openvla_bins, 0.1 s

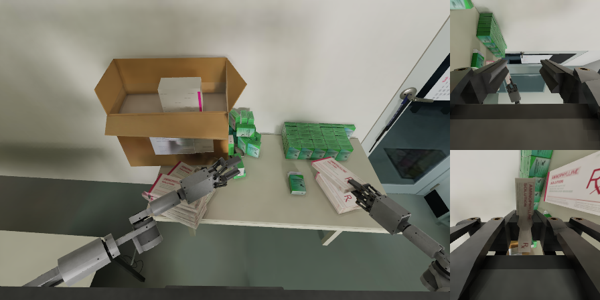R 511 143 860, -30 -49 82, 8 84 53, 16. L 42 55 750, 84 -40 36, 0 -66 -75, 53. Base. Camera 932, 0 -67 -75

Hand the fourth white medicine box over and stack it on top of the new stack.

141 135 139 125 133 131 0 128 128 128 128 128 128 187 128 128 128
